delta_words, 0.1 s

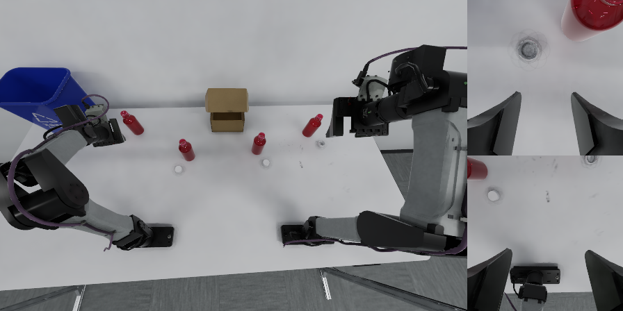R 350 410 283, 0 89 46, 100 -1 1, 87. L -503 637 386, -14 76 64, 98 1 21, 59. Camera 728, 3 90 44, 100 -3 0

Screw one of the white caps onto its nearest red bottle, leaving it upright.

L left 12 down 10 away 15 tipaway 4 close 1
